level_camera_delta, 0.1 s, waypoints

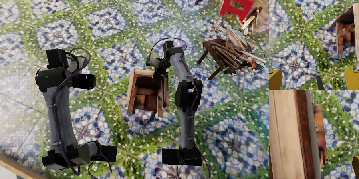R 143 861 499, -41 91 6, 22 4 97, 92. L -223 630 322, 12 88 45, 99 -6 -16, 76. Camera 1336, 1 92 40, 100 -2 0

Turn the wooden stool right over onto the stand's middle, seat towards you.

R515445490500500502499 L511517528508517492499
